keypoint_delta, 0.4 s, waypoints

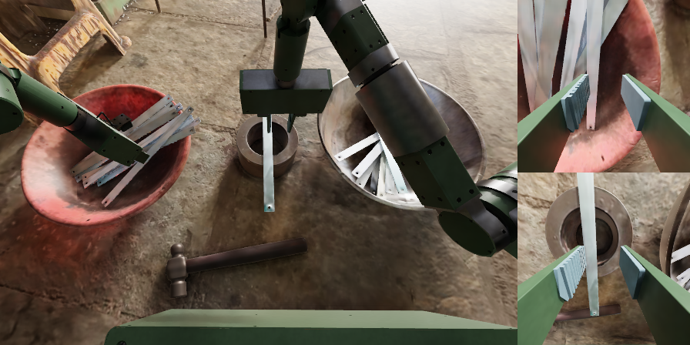R 45 429 321, 1 99 11, 100 -1 0, 40. L -280 449 262, 13 98 17, 82 -1 -57, 36. Camera 579, 0 90 43, 100 0 0

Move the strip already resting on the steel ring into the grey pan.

R475531497504500502495500502 L459535487500498502514497505
